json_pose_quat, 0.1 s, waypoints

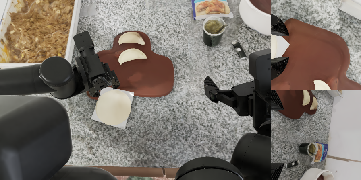R 369 -328 206, 78 23 -58, 28 -96 -1, 105. L 407 40 31, 17 8 -98, 42 -91 0, 48. Camera 21 -178 862, 41 12 -90, 4 -99 -12
{"right": {"position": [0.369, -0.328, 0.206], "rotation": [0.070, -0.881, -0.122, -0.452], "gripper": 0.105}, "left": {"position": [0.407, 0.040, 0.031], "rotation": [0.022, -0.972, -0.213, -0.092], "gripper": 0.048}}

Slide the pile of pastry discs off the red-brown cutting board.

{"left": {"position": [0.387, 0.031, 0.029], "rotation": [0.022, -0.974, -0.209, -0.088]}}
